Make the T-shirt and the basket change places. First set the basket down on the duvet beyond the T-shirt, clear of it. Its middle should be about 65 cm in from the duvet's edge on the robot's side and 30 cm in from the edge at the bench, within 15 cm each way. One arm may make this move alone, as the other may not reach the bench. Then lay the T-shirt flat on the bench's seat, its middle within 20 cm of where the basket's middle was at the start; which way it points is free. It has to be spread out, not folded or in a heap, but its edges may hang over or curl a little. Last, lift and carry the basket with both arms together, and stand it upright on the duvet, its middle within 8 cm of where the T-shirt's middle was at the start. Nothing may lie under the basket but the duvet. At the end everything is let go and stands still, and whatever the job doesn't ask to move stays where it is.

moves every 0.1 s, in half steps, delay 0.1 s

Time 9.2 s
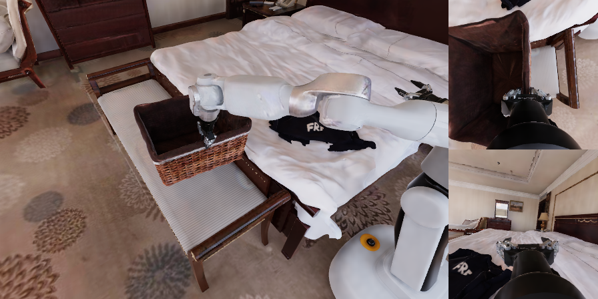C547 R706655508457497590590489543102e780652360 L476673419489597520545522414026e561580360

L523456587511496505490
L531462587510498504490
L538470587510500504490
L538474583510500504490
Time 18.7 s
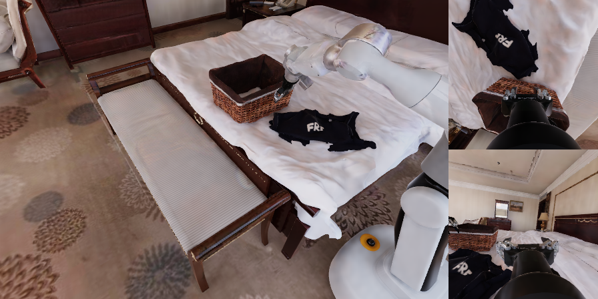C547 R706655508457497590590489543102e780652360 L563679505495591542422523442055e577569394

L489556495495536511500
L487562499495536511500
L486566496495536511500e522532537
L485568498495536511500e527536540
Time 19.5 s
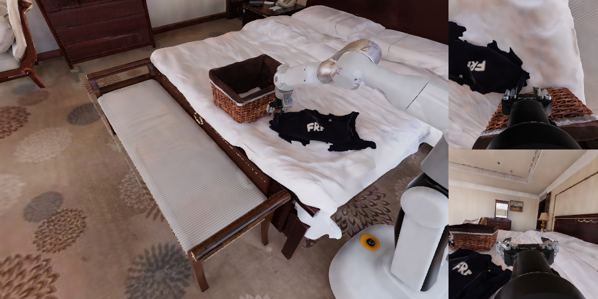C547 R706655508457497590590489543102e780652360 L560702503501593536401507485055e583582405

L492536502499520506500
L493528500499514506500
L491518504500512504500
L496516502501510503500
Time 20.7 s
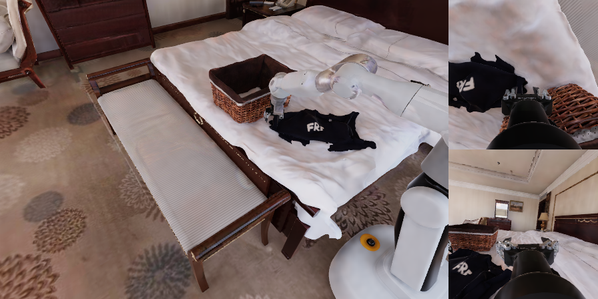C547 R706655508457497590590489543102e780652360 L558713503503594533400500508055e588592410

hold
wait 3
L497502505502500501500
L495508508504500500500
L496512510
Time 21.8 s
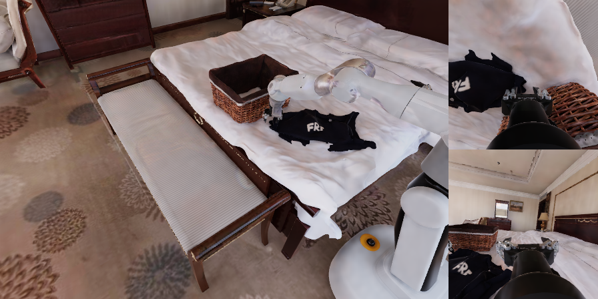C547 R706655508457497590590489543102e780652360 L557716506503593537400500509055e589596410

L496510510
L501512506
L500514507
L503512507
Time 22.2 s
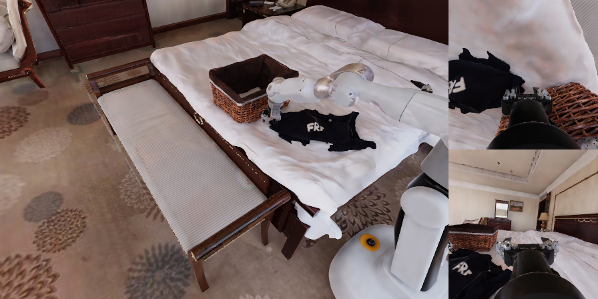C547 R706655508457497590590489543102e780652360 L556718508503592539400499510055e590600410

L501512506
L501514506
L502514504
L501514503
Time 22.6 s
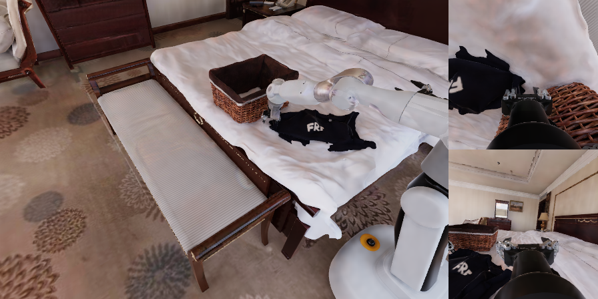C547 R706655508457497590590489543102e780652360 L556720509503592539400499509055e591604411

L500500500
L500500500
hold
hold
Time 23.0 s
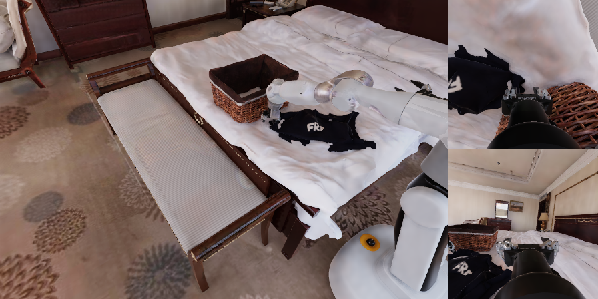C547 R706655508457497590590489543102e780652360 L556720510503592539400499509055e592606412

hold
L501502498500500500460
L501502498500500500460
L498500499500500500460
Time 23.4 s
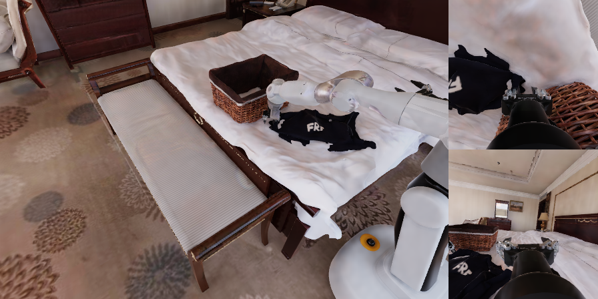C547 R706655508457497590590489543102e780652360 L556721510503592539400499510036e592606412

L496498500500500500474
L496498500502500501487
L493498500502498501490
L496498500500498500490
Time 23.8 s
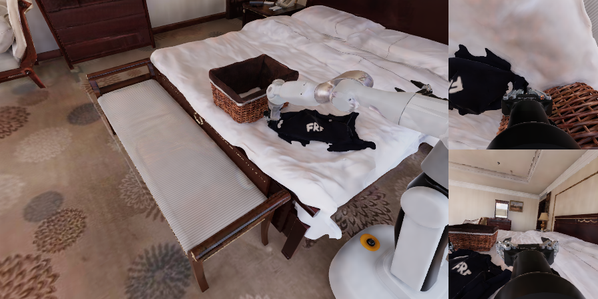C547 R706655508457497590590489543102e780652360 L557721510503592539401499510010e592606412

L496496500500500500490
L494498501
L494498501
L494498501
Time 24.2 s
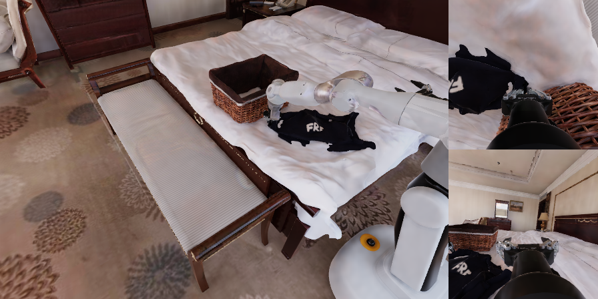C547 R706655508457497590590489543102e780652360 L557721509504592539401500510010e592606412

L494498501
L494498501
L494498501
L494498501
L494498501
L496496500
L496496500
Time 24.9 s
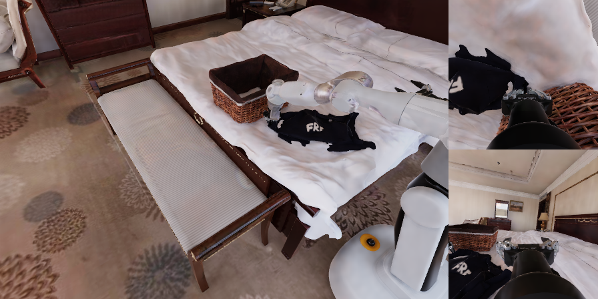C547 R706655508457497590590489543102e780652360 L557721509504592539401500510010e592606412

L494496501
L494498501
L494498501
L494498501
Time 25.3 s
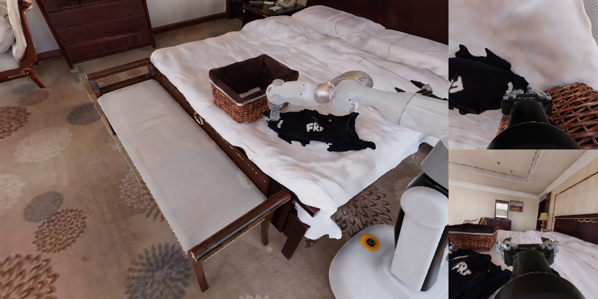C547 R706655508457497590590489543102e780652360 L557721509504592539401500510010e592606412

L494498501
L496498500
L496498500
L497496501
L497496501
L497496501
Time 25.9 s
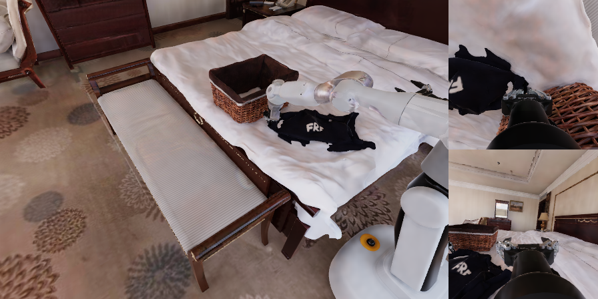C547 R706655508457497590590489543102e780652360 L557721509504592539401500510010e592606412

L494498501
L496498502
L497498501
L497498501
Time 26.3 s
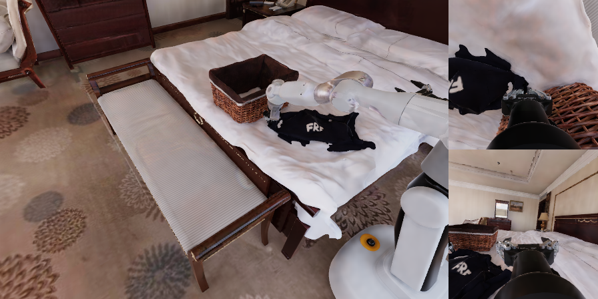C547 R706655508457497590590489543102e780652360 L557721509504592539401500510010e592606412

L497498501
L497498501
L497498501
L490474486
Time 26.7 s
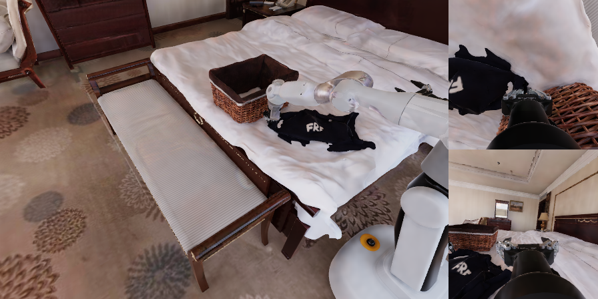C547 R706655508457497590590489543102e780652360 L557721509504592539401500510010e591605411

L485452472
L474420451500494500491
L475408438500488500491
L474410428499482497491
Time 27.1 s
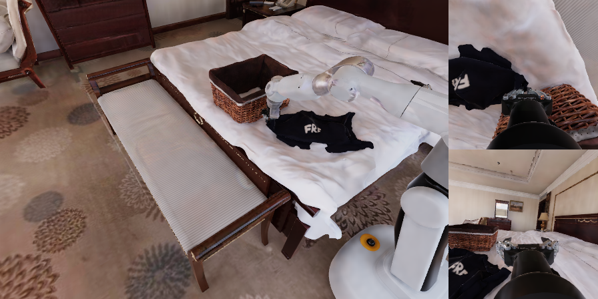C547 R706655508457497590590489543102e780652360 L552711502501592539400498506010e584590406

L475418426499478497491
L475426423499476497491
L475426423499474497491
L471426421498474499491
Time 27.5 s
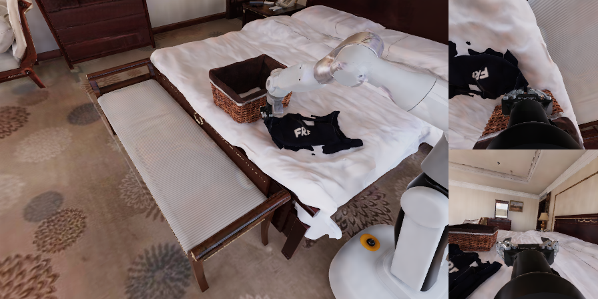C547 R706655508457497590590489543102e780652360 L545696486495592538401499489010e575570391

L471426421498474499491
L470428423499474497491
L470428423499474497491e502430436
L469426422498472499491e511428441
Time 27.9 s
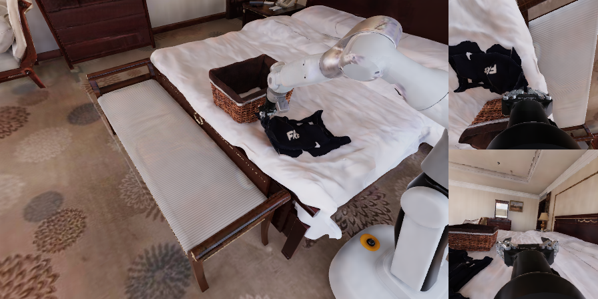C547 R706655508457497590590489543102e780652360 L538682469489593535405500470010e572557376

L464424421497474501491
L477452453500484500491
L492478483
L504494498e511486509
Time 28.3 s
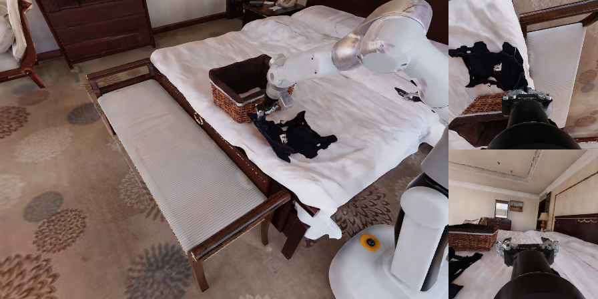C547 R706655508457497590590489543102e780652360 L532671457484593532410500456010e573548366

Le511488512
hold
hold
L502498504
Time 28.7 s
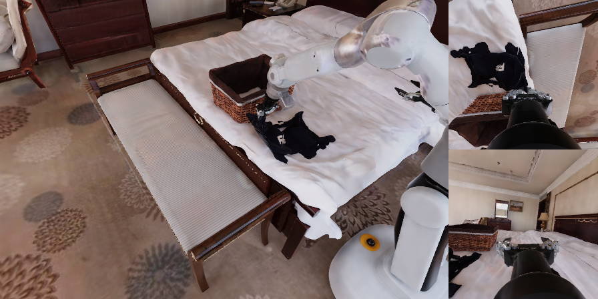C547 R706655508457497590590489543102e780652360 L532671456484593532410500456010e574546367

hold
hold
hold
L481500481500496500491
L460500461500492500491
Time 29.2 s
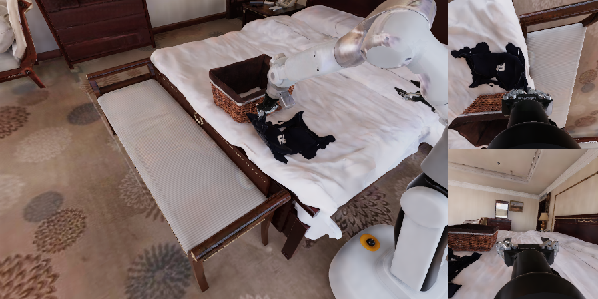C547 R706655508457497590590489543102e780652360 L532671456484593532410500456010e574546366

L445500445499490502491
L443500444497488501491e501494484
L444498446498488499491e502492489
L439498446499490502491
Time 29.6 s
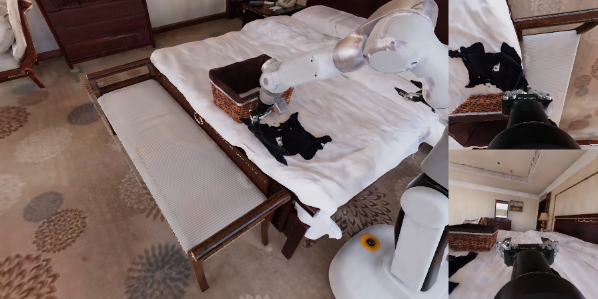C547 R706655508457497590590489543102e780652360 L523671447483594530414500450010e573546362

L440498444499490502491
L443500444500488500491
L444498446500488500491e499498490
L442500445500490500491e500496496
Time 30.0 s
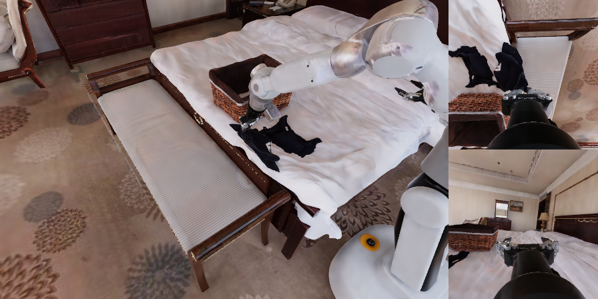C547 R706655508457497590590489543102e780652360 L513672436481594529417500444010e572546358

L440498444499490502491
L439498443499488502491
L443498444499488502491
L443500444500490500491e497506498
